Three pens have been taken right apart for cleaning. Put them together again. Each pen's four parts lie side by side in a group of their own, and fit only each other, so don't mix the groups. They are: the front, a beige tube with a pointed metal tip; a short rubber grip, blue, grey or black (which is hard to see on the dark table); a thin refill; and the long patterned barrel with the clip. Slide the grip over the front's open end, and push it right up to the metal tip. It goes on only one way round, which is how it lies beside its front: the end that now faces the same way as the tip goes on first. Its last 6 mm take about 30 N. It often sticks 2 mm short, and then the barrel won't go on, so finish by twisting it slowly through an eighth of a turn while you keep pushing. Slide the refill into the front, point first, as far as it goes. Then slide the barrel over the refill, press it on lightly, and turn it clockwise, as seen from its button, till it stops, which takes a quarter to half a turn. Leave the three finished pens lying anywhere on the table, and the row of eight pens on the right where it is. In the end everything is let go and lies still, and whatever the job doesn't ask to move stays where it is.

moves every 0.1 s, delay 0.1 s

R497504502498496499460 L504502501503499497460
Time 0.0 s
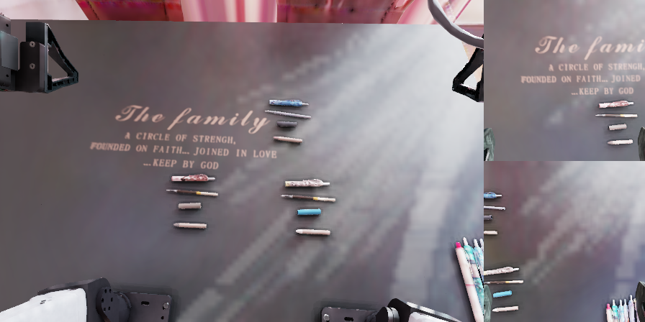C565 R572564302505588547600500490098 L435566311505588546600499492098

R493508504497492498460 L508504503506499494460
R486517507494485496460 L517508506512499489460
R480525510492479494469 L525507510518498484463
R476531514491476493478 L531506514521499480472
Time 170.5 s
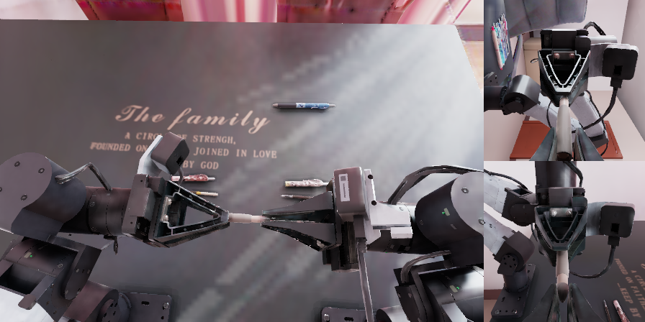C565 R505582268400500506506500600009 L495582269600500494501400501012

R500502500 L500498500501500500494
R500502500 L500499501501500500495
R500502500 L500499501501500500495
R500502500 L500499500501500500504
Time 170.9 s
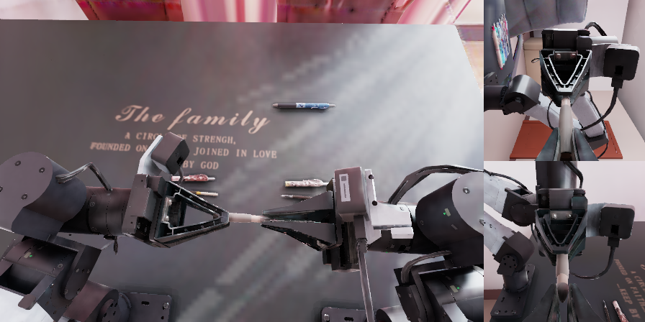C565 R505582268400500506506499600009 L495582269600501494501400501009

R500502500
R500502500
R500502500
R500502500
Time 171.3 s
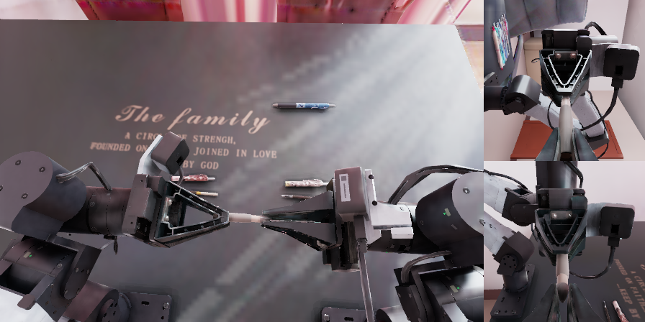C565 R505582268400500506506499600009 L495582269600501494501400500009

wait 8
R499502500 L501499500
R498502500 L502499500
R496501499499499500491 L504499498500501499500
R494501497499498500491 L505498496500502499500
R494501496499497500491 L506498496500502499500
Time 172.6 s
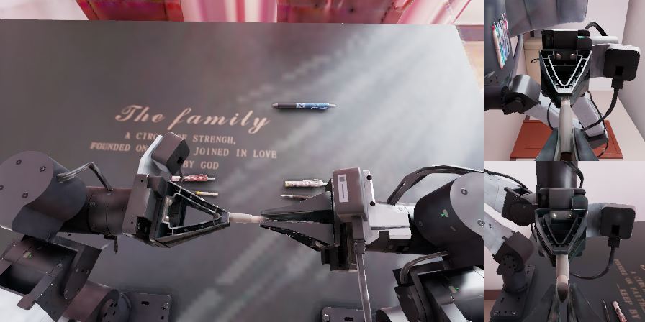C565 R504582268400500506506499600009 L495582269600501493501400501009

R494502495498496500491 L506499495501503500500
R494502494498496500491 L507499494501503500500
R493502494497495500491 L507499493501504500500
R493501493497495500491 L508499493501504500500
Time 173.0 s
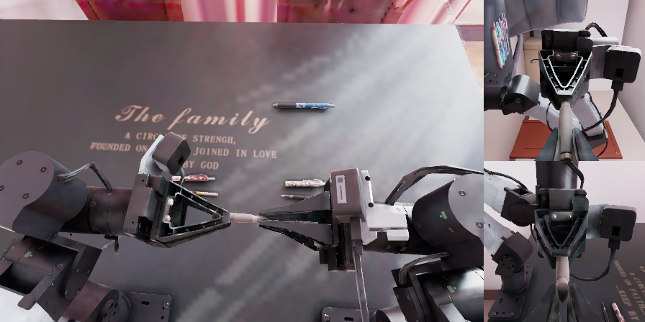C565 R504582268400500506506498600009 L495582269600501493501400501009

R492501492497495500491 L508499492501504499500
R492501492497495500491 L508498492500505499500
R500500500500500500491 L500500500500500500500
R500500500500500500491 L500500500
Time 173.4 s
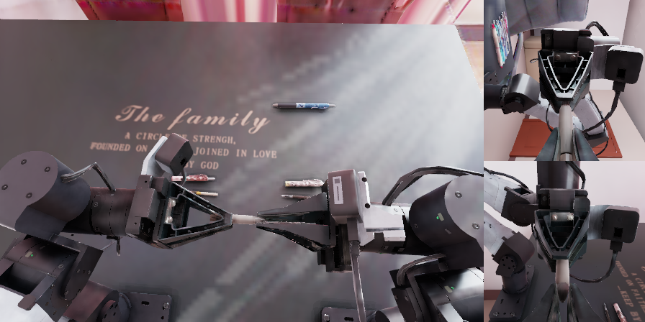C565 R503582268400500506506499600009 L496582268600501493501400502009

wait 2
R499500499500499500491 L501499498
R497500497500498500491 L503499496501502500500
R496500496500497500491 L504499495
R495500494500496500491 L505500495500503500500
R494499494499496500491 L505499494500503500500
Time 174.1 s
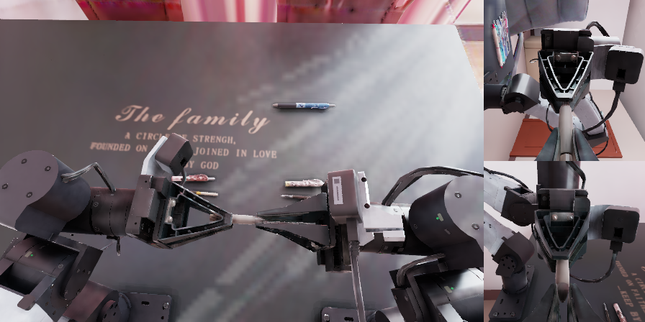C565 R503582268400500506506498600009 L496582268600501493501400502009

R494499493499495500491 L505500494500504500500
R494500493499495500491 L506499493500504500500
R493500492499495500491 L506499492500504500500
R493500491499494500491 L507499492500505500500
R492500491499494500491 L507499491500505500500
R492500490499494500491 L507499491500505500500
R491499490499493500491 L508499490500505500500
R492500490494493500491 L508499490500505500500
R492499490489493500491 L508499490500505500500
R492500490484493500491 L508499490500505500500
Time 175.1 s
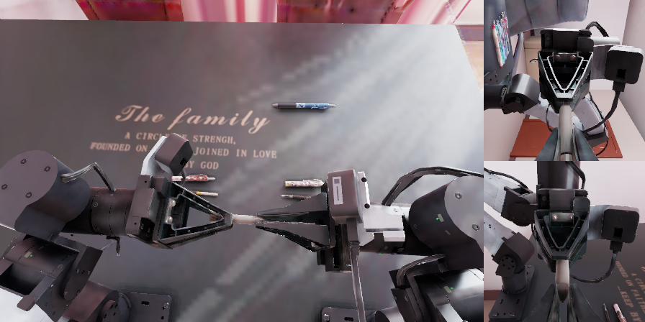C565 R503582268400500506506499600009 L496582268600501493501400501009

R492500490482493500491 L508499490500505500500
R492500490479493500491 L508499490501505500500
R492500490477493500491 L507499490502505500500
R492499490476493500491 L507499490502505500500
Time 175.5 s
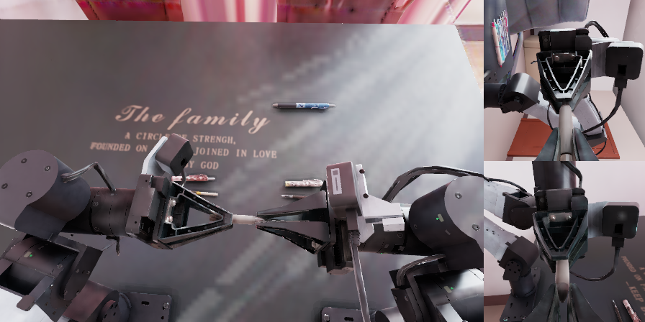C565 R503582268400500506506508600009 L496582268600501493501400503009

R492499490475493500491 L507499490503505499500
R492499490475494500491 L507499491503505499500
R492499490475494500491 L507499491503505499500
R492500490474494500491 L507499491504505499500
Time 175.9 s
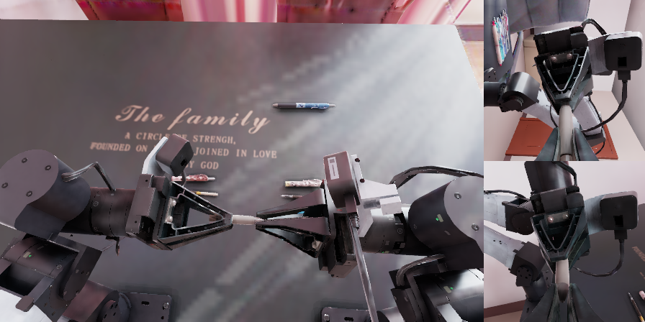C565 R503582268400500506505526596009 L496582268600501493502400505009

R492500490474493500491 L507499491504505499500
R492499490474493500491 L507499491504505499500
R493499490475493500491 L507499491504505499500
R493499490475493500491 L507499491504505499500
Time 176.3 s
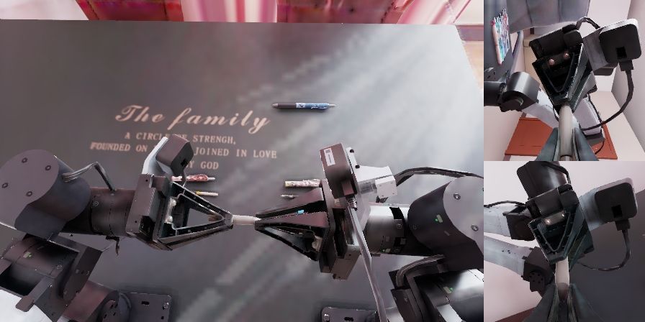C565 R503582268400500506505543590009 L496582268600501493502400505009

R493499490475494500491 L507499491504505499500
R493499490475494500491 L507499491504505499500
R493499490475494500491 L507499491504505499500
R493499490476494500491 L507499491504505499500
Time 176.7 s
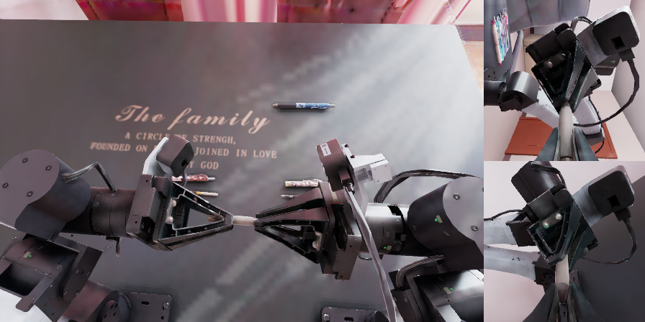C565 R503582267400500506504559581009 L496582268600501492502400505009

R493499490476494500491 L507499492504505499500
R495499493481495500491 L505499494505504499500
R497499495485497500491 L503499496505502499500
R499499497490498500491 L502499497505501499500
